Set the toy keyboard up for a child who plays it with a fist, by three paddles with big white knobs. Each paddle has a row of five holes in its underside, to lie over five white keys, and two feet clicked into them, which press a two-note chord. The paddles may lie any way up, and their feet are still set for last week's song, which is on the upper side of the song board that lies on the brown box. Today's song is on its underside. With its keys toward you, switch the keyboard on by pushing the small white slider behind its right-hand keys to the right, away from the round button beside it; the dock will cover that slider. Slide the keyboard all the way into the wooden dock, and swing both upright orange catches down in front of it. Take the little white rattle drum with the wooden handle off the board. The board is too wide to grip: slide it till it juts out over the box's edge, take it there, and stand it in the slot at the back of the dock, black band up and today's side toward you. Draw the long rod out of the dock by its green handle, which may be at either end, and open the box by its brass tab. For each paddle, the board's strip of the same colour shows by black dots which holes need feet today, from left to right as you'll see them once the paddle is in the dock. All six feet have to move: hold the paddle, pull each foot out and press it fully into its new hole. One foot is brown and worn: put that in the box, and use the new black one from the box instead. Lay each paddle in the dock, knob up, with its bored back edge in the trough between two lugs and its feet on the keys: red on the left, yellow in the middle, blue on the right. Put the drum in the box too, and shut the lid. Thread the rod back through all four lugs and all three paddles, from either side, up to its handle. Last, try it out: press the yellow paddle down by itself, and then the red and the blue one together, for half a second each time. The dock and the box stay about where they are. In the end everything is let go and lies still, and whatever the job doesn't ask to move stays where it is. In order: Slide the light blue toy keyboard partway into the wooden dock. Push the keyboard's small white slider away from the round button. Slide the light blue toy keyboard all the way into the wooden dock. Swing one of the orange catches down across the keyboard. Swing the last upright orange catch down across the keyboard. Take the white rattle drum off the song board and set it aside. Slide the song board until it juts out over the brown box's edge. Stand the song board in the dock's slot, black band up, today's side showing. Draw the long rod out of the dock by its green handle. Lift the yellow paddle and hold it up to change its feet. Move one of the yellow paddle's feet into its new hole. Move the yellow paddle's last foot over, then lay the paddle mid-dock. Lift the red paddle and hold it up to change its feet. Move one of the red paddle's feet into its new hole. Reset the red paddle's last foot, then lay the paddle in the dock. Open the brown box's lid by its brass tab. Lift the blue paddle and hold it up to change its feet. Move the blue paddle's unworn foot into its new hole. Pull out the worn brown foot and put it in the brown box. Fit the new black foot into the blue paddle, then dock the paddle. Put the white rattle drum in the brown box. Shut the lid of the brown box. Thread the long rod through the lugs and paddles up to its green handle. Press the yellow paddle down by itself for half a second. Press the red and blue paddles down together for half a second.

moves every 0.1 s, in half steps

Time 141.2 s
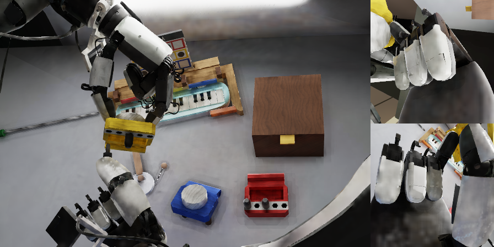C551 R442625332510470595543415469008 L449626351492522403590544503042

R519500505484504503496
R520498509490504502496
R512496512
R507496515
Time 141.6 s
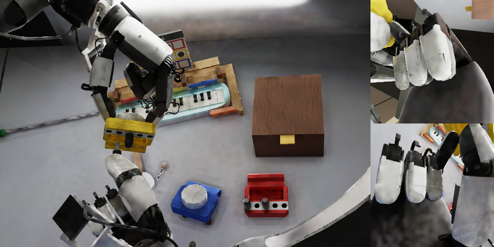C551 R445625333512477597543414474008 L449626351492522403590544503042

R505494517
R505496515
R506496511
R503498508
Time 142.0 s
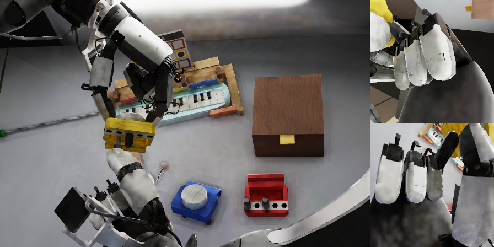C551 R445624335512477597543414474008 L449626351492522403590544503042

R501498504
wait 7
R503498508
R504494513
R506494521
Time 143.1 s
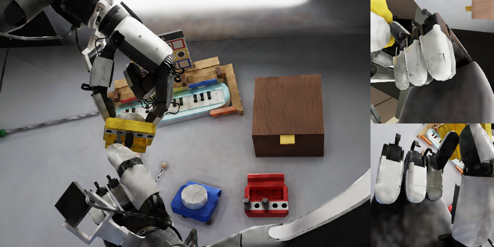C551 R446624337512477597543414474008 L449626351492522403590544503042

R504494526
R505494528
R504494526
R506492525
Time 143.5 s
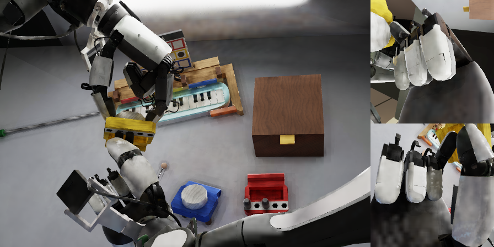C551 R445624340510479597544413477005 L449626352493523403590544504042

R507490519 L501498496
R509490515504504499500 L503496493
R506492509506504499499 L503496493
R505494503 L503498495
